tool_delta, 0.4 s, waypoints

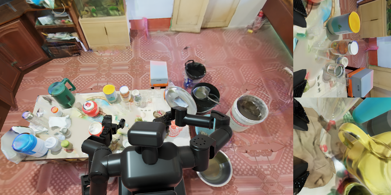R 73 1313 443, -36 92 -16, -42 0 91, 66. L -241 1113 470, 8 58 81, 100 -1 -9, 82. Camera 1335, -2 87 50, 100 2 0

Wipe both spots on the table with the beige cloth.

R511521507498496506498
